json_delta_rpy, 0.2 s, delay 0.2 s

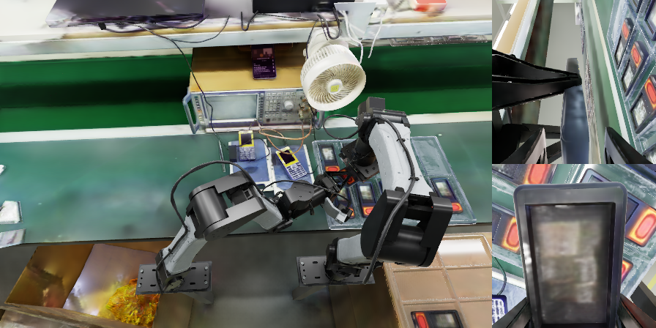R 244 -307 149, 7 -14 -99, -89 -45 0, 54. L 224 -271 142, 45 -89 -1, -1 1 -100, 40. Camera -129 16 842, 51 -1 -86, -4 -100 -2

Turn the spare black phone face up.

{"right": {"grip": 0.48}, "left": {"position": {"x": 0.0, "y": 0.0, "z": -0.3}, "grip": 0.34}}
